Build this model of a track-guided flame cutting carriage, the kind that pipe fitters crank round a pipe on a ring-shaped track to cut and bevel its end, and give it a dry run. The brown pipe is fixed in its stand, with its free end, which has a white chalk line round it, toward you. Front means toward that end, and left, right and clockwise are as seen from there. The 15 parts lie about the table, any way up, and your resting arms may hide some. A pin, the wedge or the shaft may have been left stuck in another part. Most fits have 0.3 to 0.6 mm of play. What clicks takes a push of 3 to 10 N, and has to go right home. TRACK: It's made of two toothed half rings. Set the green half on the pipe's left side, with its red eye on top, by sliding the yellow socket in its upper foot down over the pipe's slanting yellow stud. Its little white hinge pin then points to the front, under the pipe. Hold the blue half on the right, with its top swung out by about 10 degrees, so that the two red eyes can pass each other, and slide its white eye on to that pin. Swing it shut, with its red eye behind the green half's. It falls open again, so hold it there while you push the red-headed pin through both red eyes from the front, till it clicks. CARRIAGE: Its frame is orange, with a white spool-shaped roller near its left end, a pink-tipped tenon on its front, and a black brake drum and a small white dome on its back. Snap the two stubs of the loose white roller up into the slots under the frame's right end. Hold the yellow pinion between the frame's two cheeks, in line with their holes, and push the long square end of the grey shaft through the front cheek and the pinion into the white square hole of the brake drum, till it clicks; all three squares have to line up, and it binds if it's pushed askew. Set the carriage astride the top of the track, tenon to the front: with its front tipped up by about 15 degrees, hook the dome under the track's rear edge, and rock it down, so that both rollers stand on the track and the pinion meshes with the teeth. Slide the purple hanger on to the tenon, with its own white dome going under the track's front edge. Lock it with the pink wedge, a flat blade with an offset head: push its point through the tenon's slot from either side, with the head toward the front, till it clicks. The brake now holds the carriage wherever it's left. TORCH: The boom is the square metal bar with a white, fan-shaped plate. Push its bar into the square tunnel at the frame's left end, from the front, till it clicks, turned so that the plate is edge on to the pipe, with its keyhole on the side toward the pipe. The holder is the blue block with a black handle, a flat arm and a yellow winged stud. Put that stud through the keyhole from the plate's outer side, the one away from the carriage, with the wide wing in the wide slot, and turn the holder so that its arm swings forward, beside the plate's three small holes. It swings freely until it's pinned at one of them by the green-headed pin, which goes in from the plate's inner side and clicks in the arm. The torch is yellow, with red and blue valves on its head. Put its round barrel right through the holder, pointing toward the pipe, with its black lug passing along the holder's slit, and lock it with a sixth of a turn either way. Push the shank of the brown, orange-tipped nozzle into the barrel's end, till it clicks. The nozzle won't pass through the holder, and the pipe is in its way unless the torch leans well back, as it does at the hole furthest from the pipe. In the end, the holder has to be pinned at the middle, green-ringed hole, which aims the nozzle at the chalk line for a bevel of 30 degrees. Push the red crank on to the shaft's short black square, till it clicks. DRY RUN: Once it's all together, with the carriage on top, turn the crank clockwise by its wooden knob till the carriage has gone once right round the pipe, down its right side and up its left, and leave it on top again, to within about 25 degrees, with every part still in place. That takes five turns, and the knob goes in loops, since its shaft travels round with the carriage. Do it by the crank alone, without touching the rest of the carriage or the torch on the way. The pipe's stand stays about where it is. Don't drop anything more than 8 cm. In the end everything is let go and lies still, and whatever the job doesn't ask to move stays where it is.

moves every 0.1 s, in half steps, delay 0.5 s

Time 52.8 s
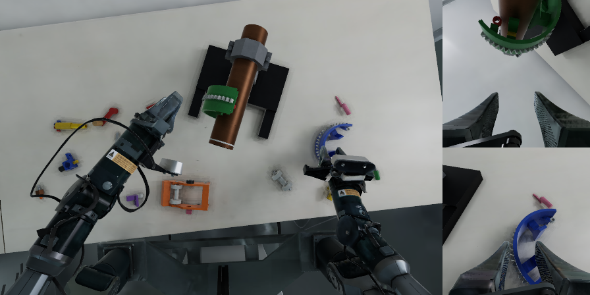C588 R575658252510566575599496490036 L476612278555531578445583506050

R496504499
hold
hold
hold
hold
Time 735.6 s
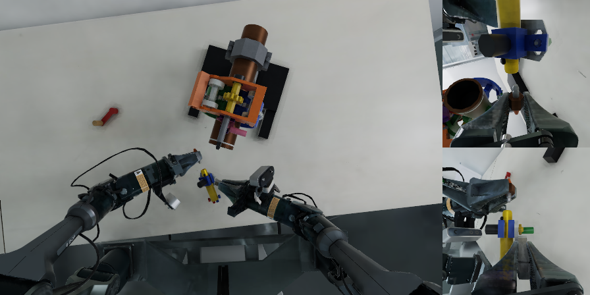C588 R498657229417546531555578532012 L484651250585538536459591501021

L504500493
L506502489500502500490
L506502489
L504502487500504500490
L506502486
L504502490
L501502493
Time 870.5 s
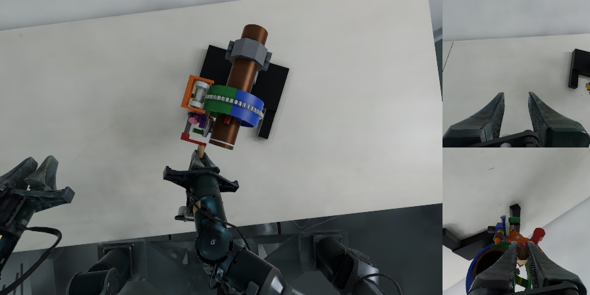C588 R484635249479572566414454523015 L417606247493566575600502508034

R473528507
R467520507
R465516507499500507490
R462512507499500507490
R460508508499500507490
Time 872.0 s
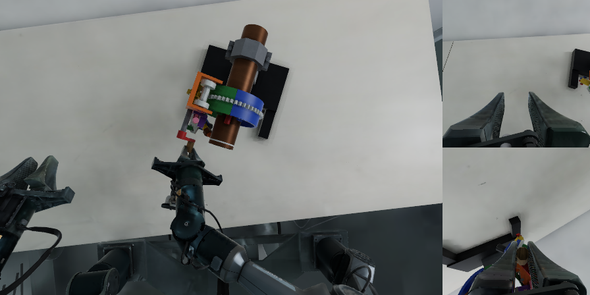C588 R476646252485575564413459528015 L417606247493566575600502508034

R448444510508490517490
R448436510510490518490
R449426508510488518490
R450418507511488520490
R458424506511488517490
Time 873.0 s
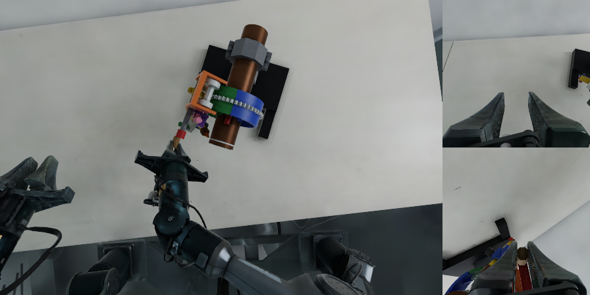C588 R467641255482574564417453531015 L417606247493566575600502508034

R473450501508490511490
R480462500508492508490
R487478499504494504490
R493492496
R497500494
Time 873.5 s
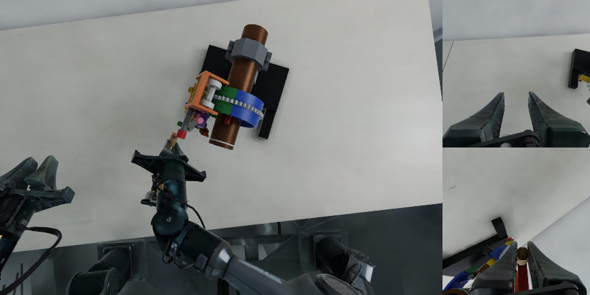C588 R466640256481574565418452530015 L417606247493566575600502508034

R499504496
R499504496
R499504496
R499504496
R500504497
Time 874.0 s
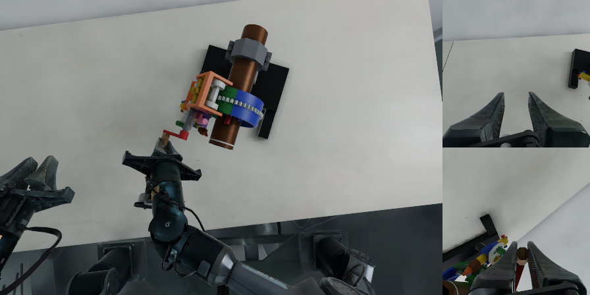C588 R463633256474570567420446526015 L417606247493566575600502508034

R500504497
R500504497
R500504497
R500504497
hold
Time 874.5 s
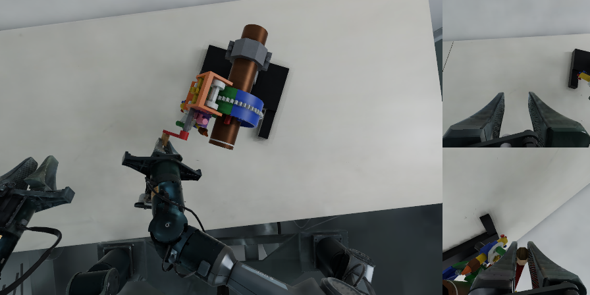C588 R463633256474570566419447525015 L417606247493566575600502508034

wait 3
R497494500501502501490
R497488500501502504490
R497478503
R497468503501502507490
R497458503501502507490
R499450501501502507490
R503450500501502507490
R508450500
R513454499
R517454497
R520456497
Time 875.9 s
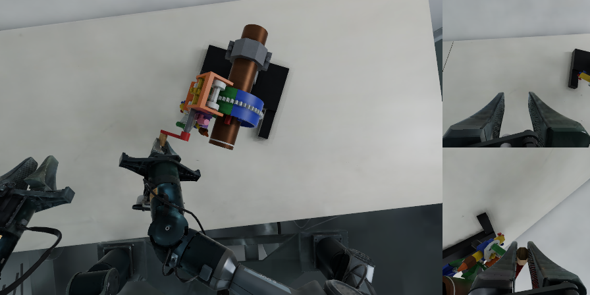C588 R462629256472569567420445523015 L417606247493566575600502508034

R524458496
R528460497
R531462497
R535466496
R537470494
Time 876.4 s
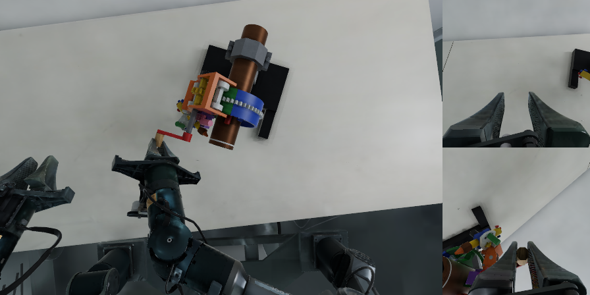C588 R463620255470567568421443522015 L417606247493566575600502508034

R540474494
R541478493
R544482493
R547486493
R547490493
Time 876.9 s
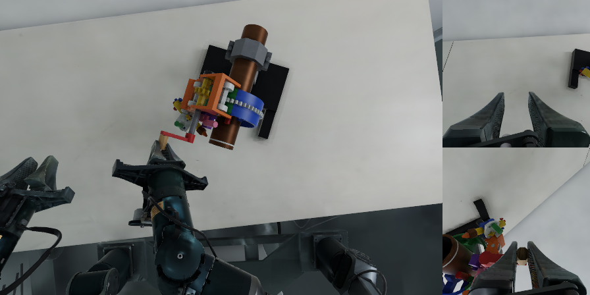C588 R468612254470567568422442522015 L417606247493566575600502508034

R545494494
R542498494497506500490
R540502497497506500490
R537504497497506500490
R537508497497506500490
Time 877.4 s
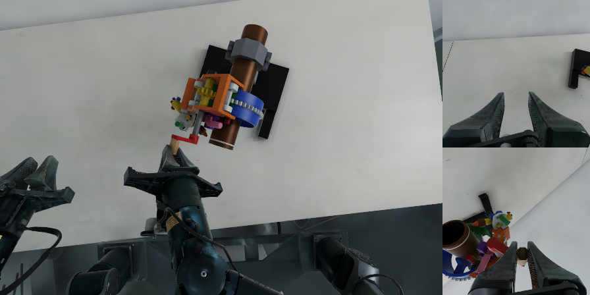C588 R474607251469567568422442521015 L417606247493566575600502508034

R537510497497506500490
R534512497496506499490
R533514499496506499490
R533516499496508499490
R531516500496508499490
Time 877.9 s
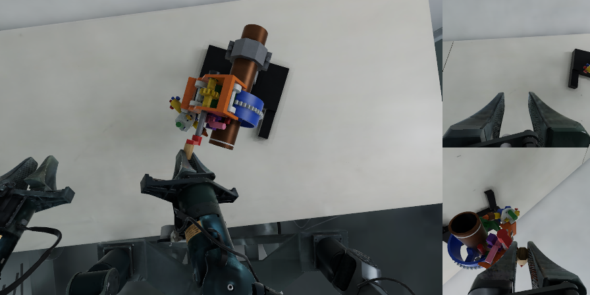C588 R481605249468566568422442521015 L417606247493566575600502508034

R531518500496508499490
R528520500494508500490
R528520500494510500490
R528522500494510500490
R528524500493510499490
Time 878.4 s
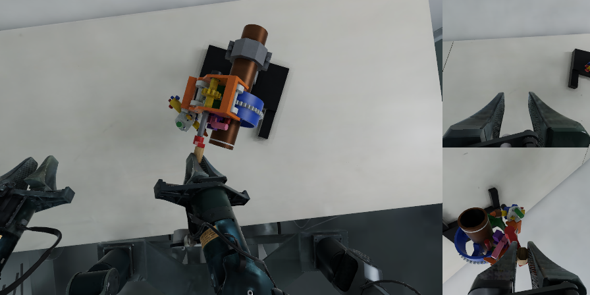C588 R486605248468566568421441519015 L417606247493566575600502508034

R528526500493510499490
R528526500494510497490
R528528500494510497490
R528530500492510497490
R528532500492510497490
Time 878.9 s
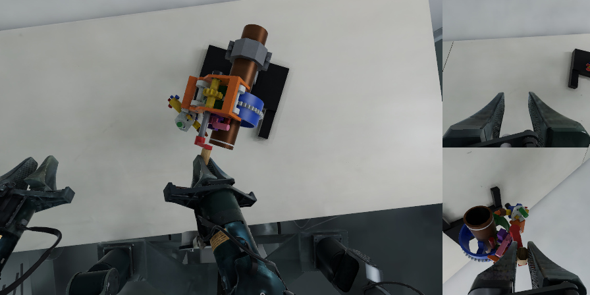C588 R489605247467565568422441518015 L417606247493566575600502508034

R528532500492510497490
R528534500492510497490
R528536500492512497490
R528538500492512497490
R527540499490512496490
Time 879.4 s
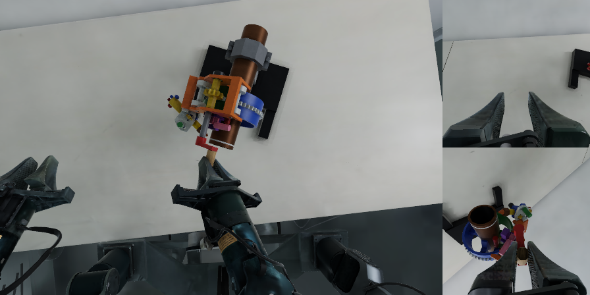C588 R491606246466564569422440517015 L417606247493566575600502508034

R528542500492512494490
R528544500490512496490
R525544500490512496490
R527546501489512494490
R527548501489512494490
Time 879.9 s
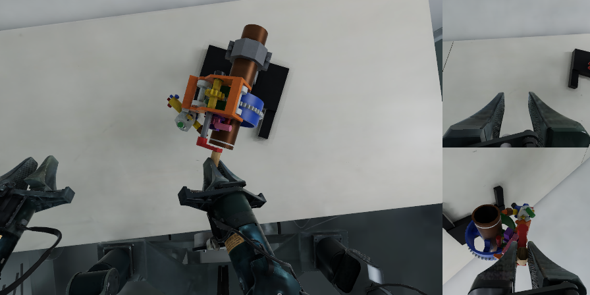C588 R493607246465564569422439517015 L417606247493566575600502508034

R528552500490512493490
R527554501490512493490
R525552500490512493490
R524552501489512492490
R524554501489512492490
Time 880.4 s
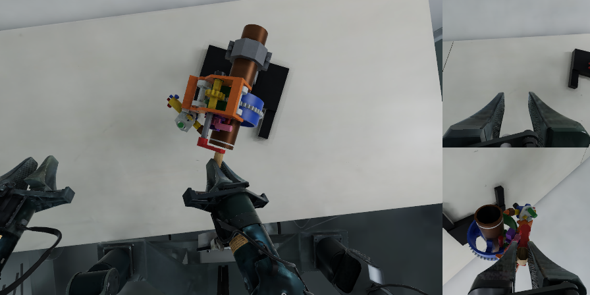C588 R494608245464563569423438516015 L417606247493566575600502508034

R524554501489512492490
R524552501489512492490
R524552501487512490490
R523552500487512490490
R524552501487512490490
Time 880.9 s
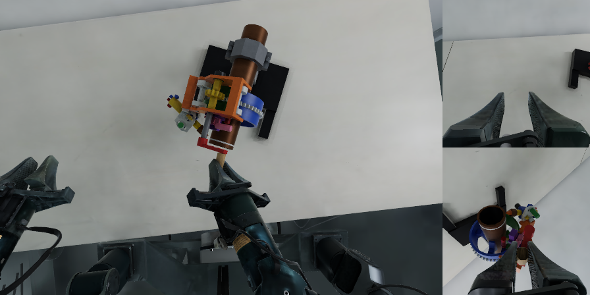C588 R495609245464562570423438515015 L417606247493566575600502508034

R524552501487512490490
R520546500489510492490
R514536503490510493490
R508526503494506494490
R506516503497504497490
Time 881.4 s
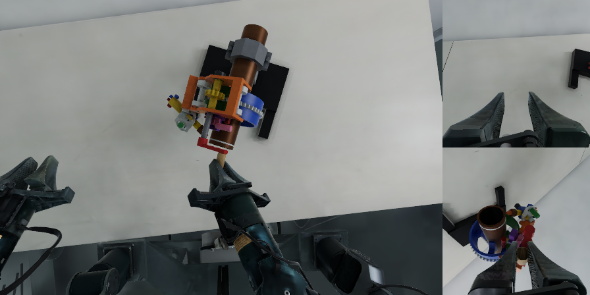C588 R495610245463562570424437515015 L417606247493566575600502508034

R501510504
R500506506
R499502504
R499502504
R499500504
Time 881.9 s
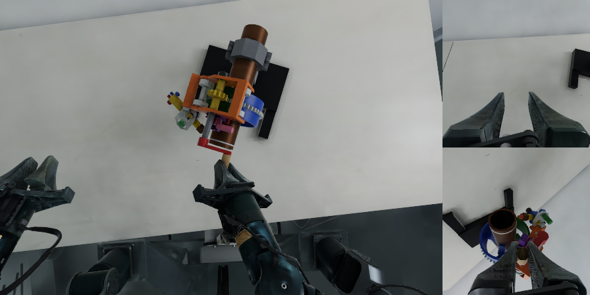C588 R498614244468566568422440521015 L417606247493566575600502508034

R497498506
R497496506
R497496506
R497496506
R497496506
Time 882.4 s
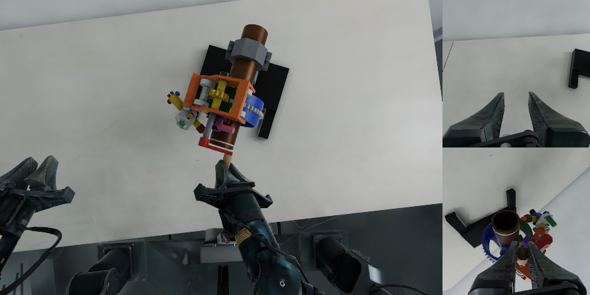C588 R498616244469567568422441522015 L417606247493566575600502508034

R497496506
R497500506
R499504504
R499506504
R497506506
R497502506
R496500507
R496500507
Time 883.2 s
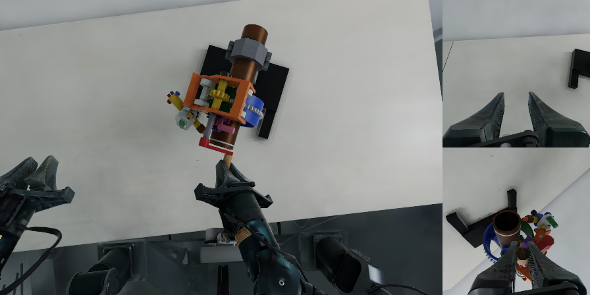C588 R498617244469567568422442522015 L417606247493566575600502508034

R494500506
R494500506
R493500507
R493498507
R492498506
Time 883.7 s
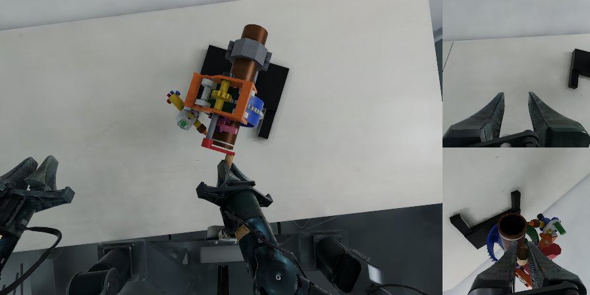C588 R499620244471568567421443522015 L417606247493566575600502508034

R490498507
R490500507
R490498507
R490498507
R487496507
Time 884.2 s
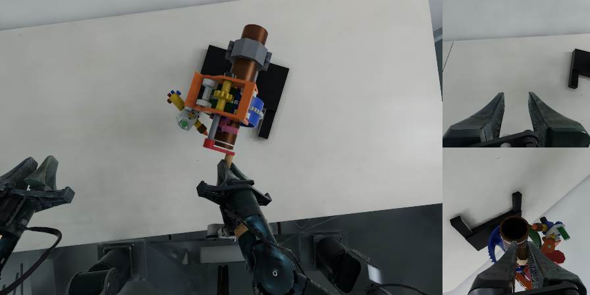C588 R499622244470568567421443523015 L417606247493566575600502508034

R487496507
R487496507
R487494507
R486494506
R484494507
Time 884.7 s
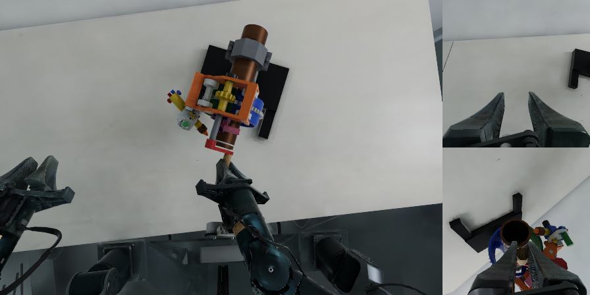C588 R498624244470568567421443523015 L417606247493566575600502508034

R484494507
R484494507
R482492507
R482492507
R482492507
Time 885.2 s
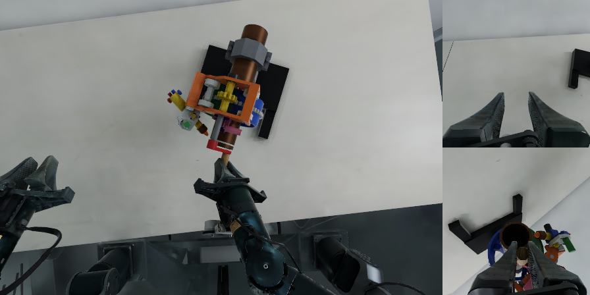C588 R497626245471568567421443523015 L417606247493566575600502508034

R480492508
R479492507500500506490
R479490507500500506490
R479490507501500507490
R479488507501500507490
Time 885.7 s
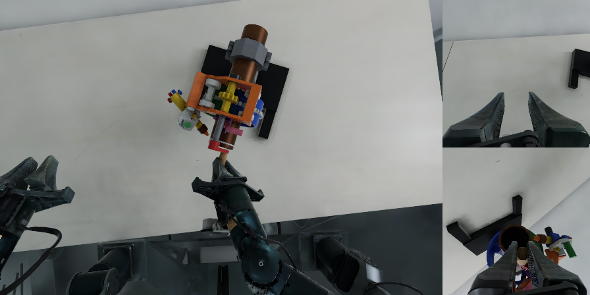C588 R496627245471568568421443522015 L417606247493566575600502508034

R482488507501500507490
R483488506503500506490
R486486506503500506490
R486486506501500507490
R486486506501500507490
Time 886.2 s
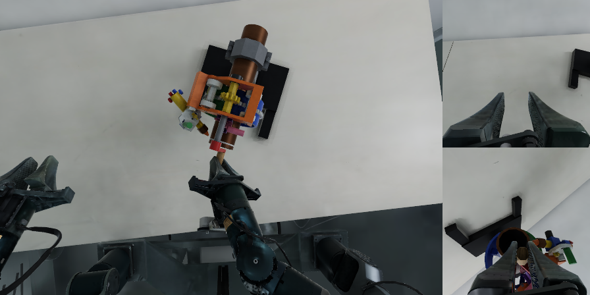C588 R494628246471568567421444523015 L417606247493566575600502508034

R486486506
R489486506
R490486504
R489486506
R492488506
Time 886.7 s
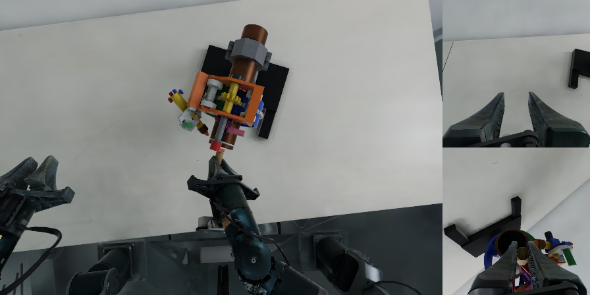C588 R494628246471568568421443523015 L417606247493566575600502508034

R493488504
R493488504
R493488504
R493488504
R493488504
R494488503
R496488504
R496488504
R496490504
R496490504
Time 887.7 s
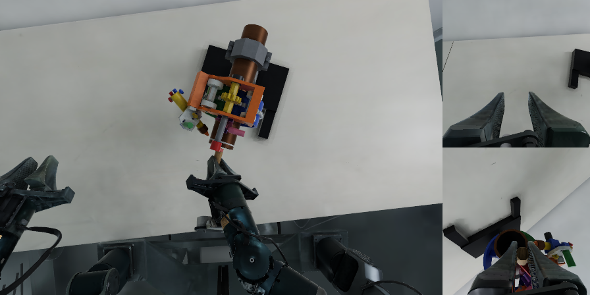C588 R493628246471568568422443524015 L417606247493566575600502508034

R496490504
R497490503
R497490503
R497490503
R497492503
R497492503
R497492503
R497492503
R499494501
R499494501
R499496501
R499496501
R499496501
R499496501
R499496501
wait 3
R499498501
R494498503
R492498503
R490498504
R489496503
R487496504
R487494504
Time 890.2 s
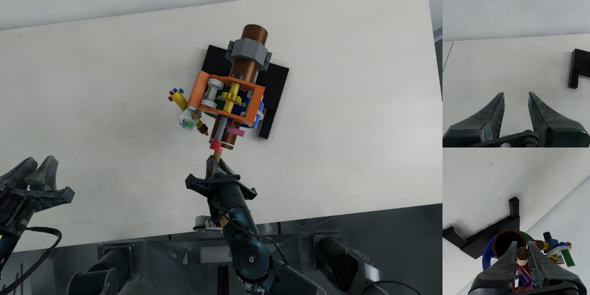C588 R493628246470567568423442524015 L417606247493566575600502508034

R489492503
R489492503
R489492503
R490490501501498493490
R494492500501498493490
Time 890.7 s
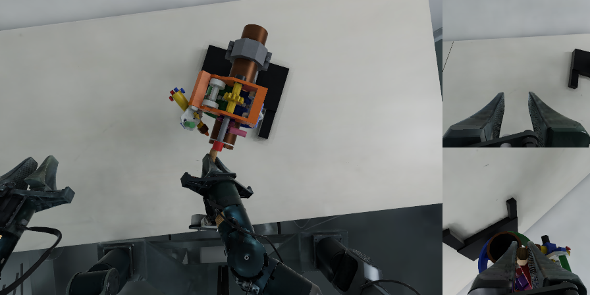C588 R491627247470567567423441524015 L417606247493566575600502508034

R496496499501498493490
R497498497500498494490
R500500497500498494490
R503502497500498494490
R503504497
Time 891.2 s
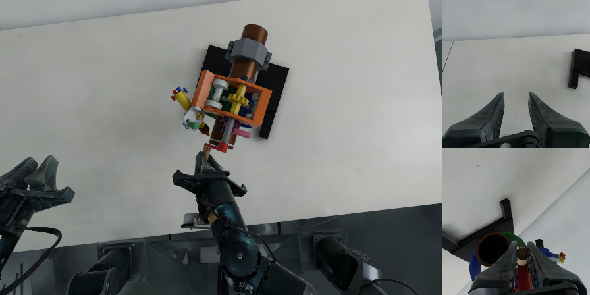C588 R487625248468567568424439524015 L417606247493566575600502508034

R503504497
R503504497
R503504497
R503502497
hold
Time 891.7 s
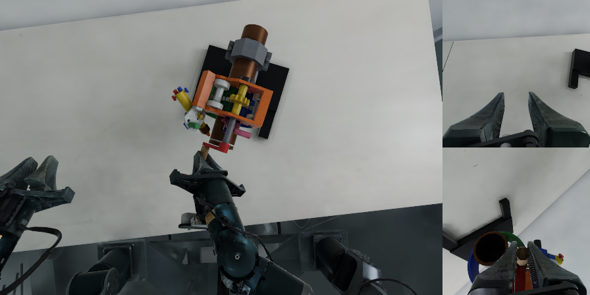C588 R486624249469567568424440524015 L417606247493566575600502508034

hold
hold
hold
hold
hold
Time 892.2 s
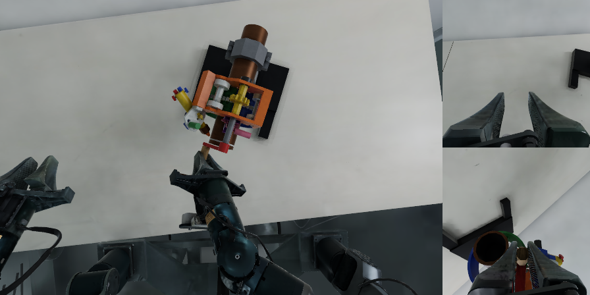C588 R486624249470567567423441524015 L417606247493566575600502508034

R499500499500500500522
R499502499500500500522
R499502499500500500516
R500506494
R501508493
R500508494
R500508494
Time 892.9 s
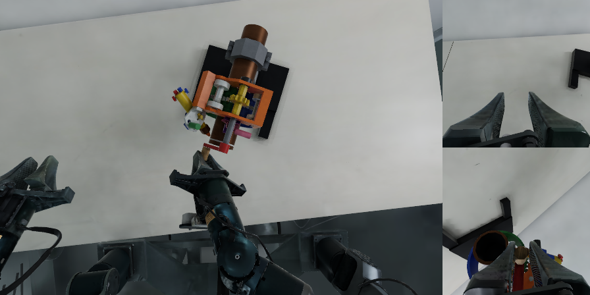C588 R486624249470567568422442522027 L417606247493566575600502508034

R500502483
R501498473
R503494469
R501490470
R501492473
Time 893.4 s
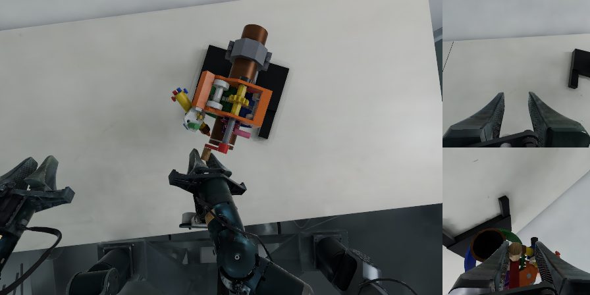C588 R486623249470566568422442522036 L417606247493566575600502508034

R501496482
R503494483
R504494482
R503492477
R501494479
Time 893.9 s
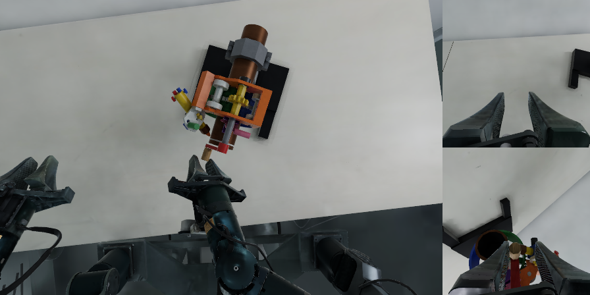C588 R486622246470567568422442523036 L417606247493566575600502508034

R501496484
R504498490
R504498493
R503500494
R503500494
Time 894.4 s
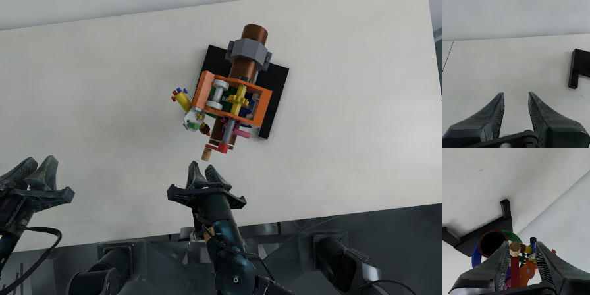C588 R486621243470567568422442523036 L417606247493566575600502508034

R503502494
R501500496
hold
hold
hold
hold
